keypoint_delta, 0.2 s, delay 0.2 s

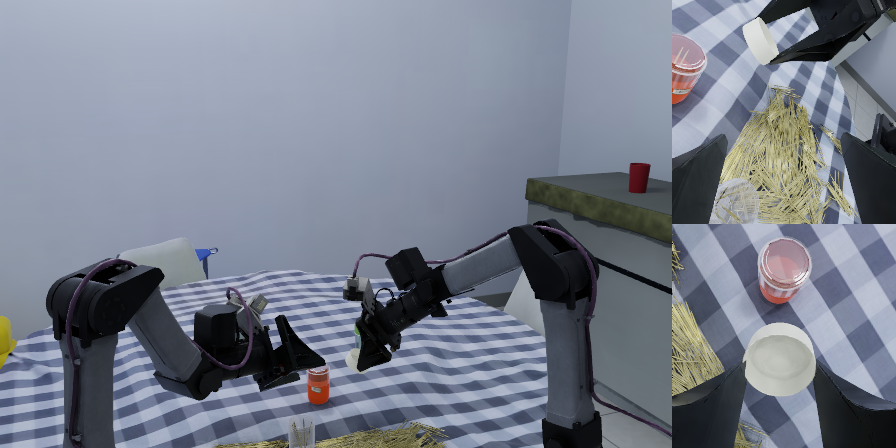R 53 569 1227, -77 60 22, 18 -14 97, 48. L -57 542 1127, 77 10 62, 55 -61 -58, 87. Camera 676, 0 23 97, 100 0 0

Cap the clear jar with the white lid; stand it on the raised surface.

R512492453473421559461437471 L491467518494462491546515457
